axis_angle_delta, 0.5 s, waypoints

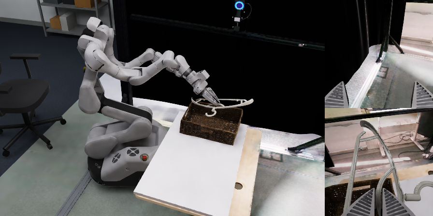R 609 -325 267, 71 -37 -60, -51 -86 -6, 10. L 520 224 127, 86 0 -52, 0 -100 0, 118. Base. Camera 302 -1860 1272, -1 83 -56, 100 1 0

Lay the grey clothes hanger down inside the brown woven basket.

right position: 4.1 5.9 -1.5; rotation: -0.07 -0.21 0.98 8.0; gripper: 0.0
left position: 0.0 0.0 0.0
base: 0.0 0.0 0.0
